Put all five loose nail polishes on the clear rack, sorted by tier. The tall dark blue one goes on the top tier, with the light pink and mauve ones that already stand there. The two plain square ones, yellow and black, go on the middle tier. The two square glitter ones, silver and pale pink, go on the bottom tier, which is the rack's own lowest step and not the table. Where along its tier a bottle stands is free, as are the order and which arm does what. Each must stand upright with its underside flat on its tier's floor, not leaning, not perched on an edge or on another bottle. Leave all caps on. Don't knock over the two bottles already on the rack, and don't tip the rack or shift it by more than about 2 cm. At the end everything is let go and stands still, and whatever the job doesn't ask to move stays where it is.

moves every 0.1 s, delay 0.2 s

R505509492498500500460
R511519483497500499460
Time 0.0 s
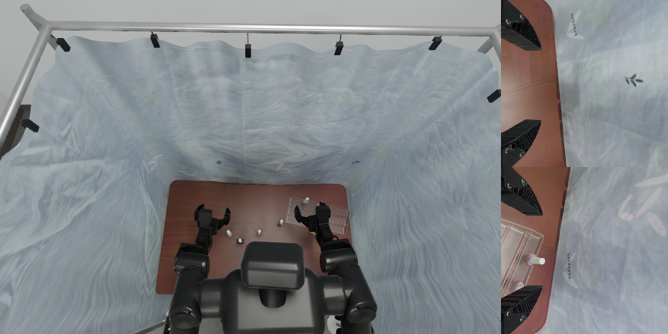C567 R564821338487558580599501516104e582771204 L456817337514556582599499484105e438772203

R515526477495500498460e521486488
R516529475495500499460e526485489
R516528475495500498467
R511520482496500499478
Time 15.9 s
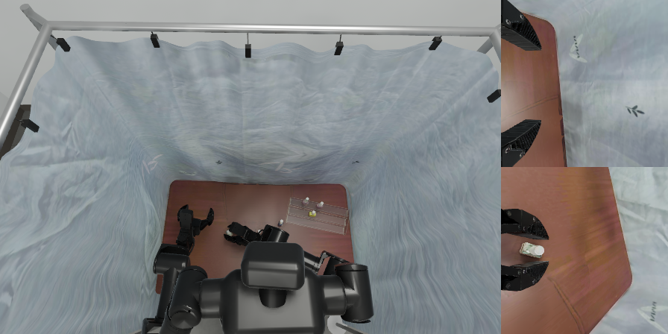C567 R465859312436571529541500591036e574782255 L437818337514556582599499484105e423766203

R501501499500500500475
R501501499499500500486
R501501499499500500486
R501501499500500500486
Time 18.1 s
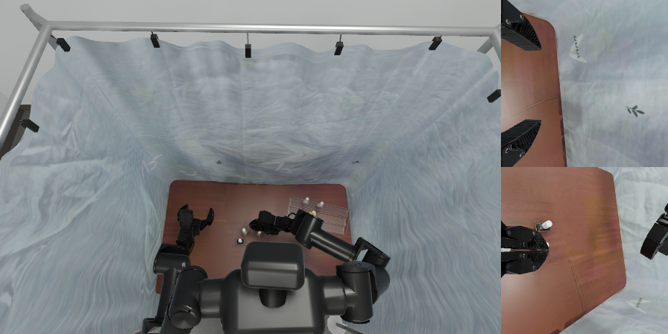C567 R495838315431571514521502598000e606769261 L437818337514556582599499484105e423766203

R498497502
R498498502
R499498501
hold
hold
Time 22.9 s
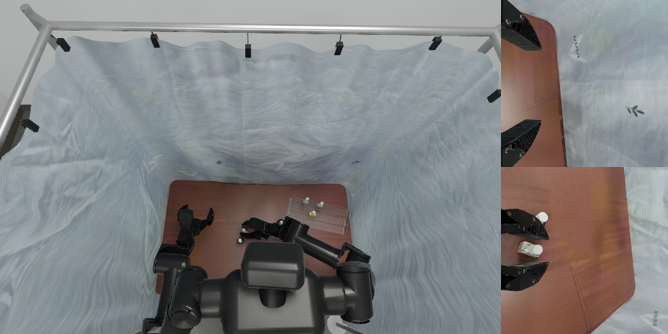C567 R484859314430570516521500598031e592776260 L437818337514556582599499484105e423766203

R500500499500500500475
R500500500500500500486
R500500500500500500486
R500500500500500500486
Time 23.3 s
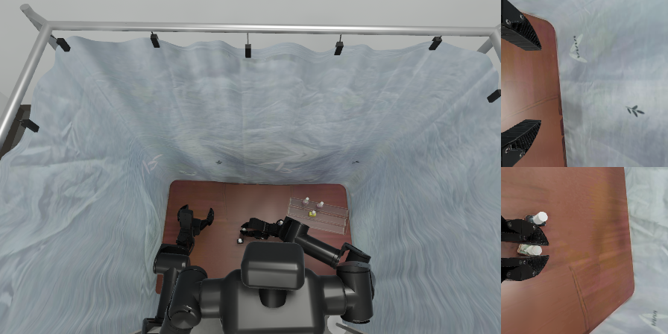C567 R484859314430570516521499598015e593776261 L437818337514556582599499484105e423766203

R501491500500499500490
R502483500500498500490
R506470503500496500490
R511461507501495500490
R521456513502495501490
R530455513501495501490
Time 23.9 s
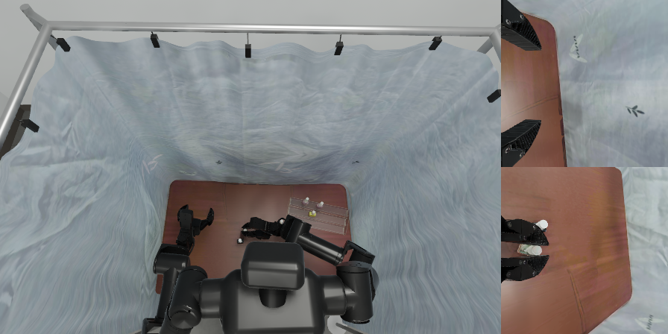C567 R488847313430570510515501599015e600771262 L437818337514556582599499484105e423766203

R541461516501496500490
R544465518502496500490
R541475516502497500490
R535482515502497500490
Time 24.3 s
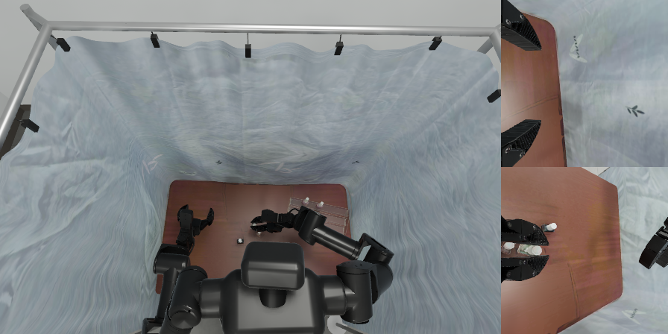C567 R504833317429570505508501600015e612763264 L437818337514556582599499484105e423766203

R533486511501497500490
R521491510
R522494510501499500490
R528494509500497501490e511490495
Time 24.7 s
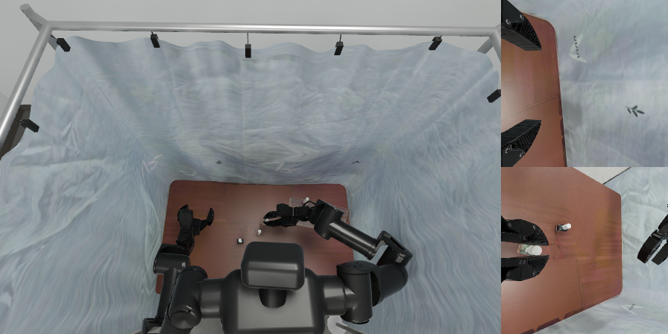C567 R515829320429571504505500600015e620756263 L437818337514556582599499484105e423766203

R539496515501498499490e513487494
R524498510
R523501508501499500490
R528503508500497501490
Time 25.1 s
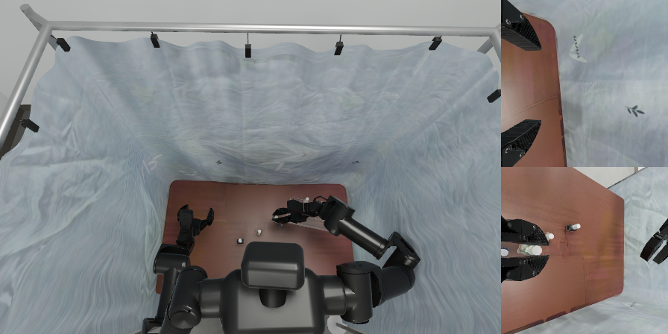C567 R526827323429571501501499600015e624752261 L437818337514556582599499484105e423766203

R539506513500498499490
R523503509
R521507509501499500490
R525513509500497500490
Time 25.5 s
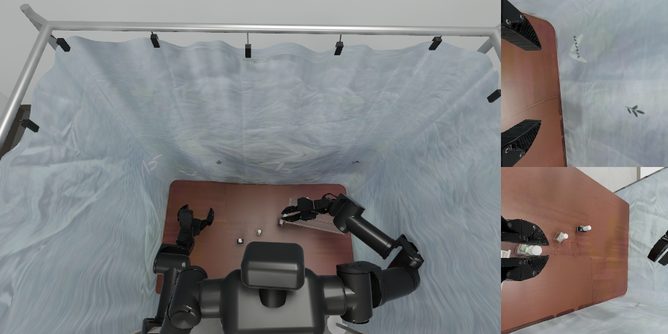C567 R537829325429570498497500600015e626750261 L437818337514556582599499484105e423766203

R531518511500498499490
R518511508
R510513505500499500490
R505515503
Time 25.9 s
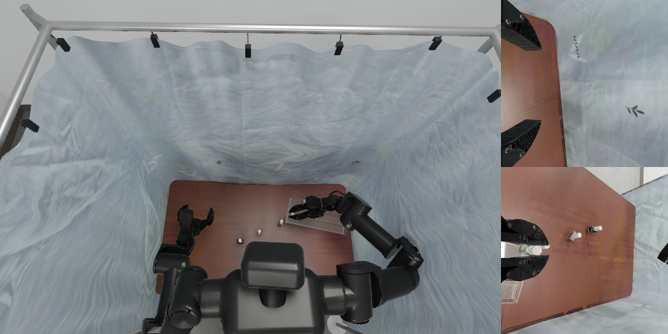C567 R546835327429570495494500600015e625751262 L437818337514556582599499484105e423766203

R505516503500499500490
R505512503
R504509504
R503507503501499500490
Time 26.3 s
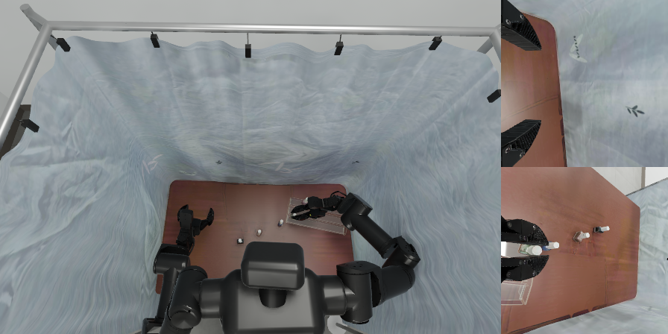C567 R548841328429570494492500600015e623753263 L437818337514556582599499484105e423766203

R502507502
R502506502
R502506502
R502506503
